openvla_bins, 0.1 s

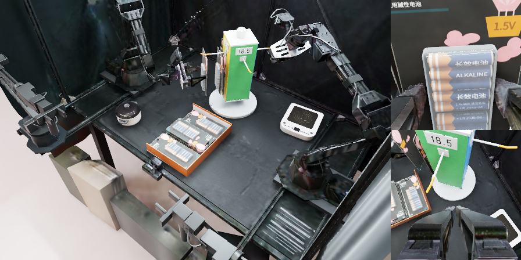R 286 -251 1072, -27 17 95, 89 -33 32, 0. L 26 -247 1288, 98 -13 14, 19 74 -64, 50. Camera 963, 0 -69 -73

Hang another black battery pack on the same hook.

128 128 128 128 128 128 0 131 127 129 128 128 128 169
